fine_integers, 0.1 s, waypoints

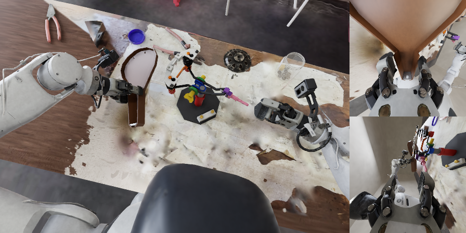R 451 -174 270, 30 95 -3, 9 -6 -99, 61. L 431 233 202, 27 -58 -77, 12 -77 63, 61. Camera 159 27 868, 31 7 -95, 22 -98 0
45146,-17398,27044,-16055,1584,-3186,6069,43074,23332,20199,24510,2724,2823,6081

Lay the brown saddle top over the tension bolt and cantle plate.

44494,-16708,27509,-16280,-746,-4996,6168,39734,18315,24373,22101,1538,3613,2012
